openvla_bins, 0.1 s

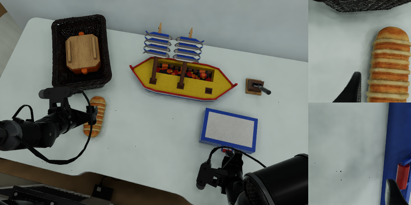R 228 174 749, 16 -37 92, 16 -91 -39, 27. L -227 26 743, 14 -23 96, 98 -7 -16, 89. Camera 823, 0 -37 -93

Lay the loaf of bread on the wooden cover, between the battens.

128 128 128 128 128 128 73 130 132 135 128 125 133 230
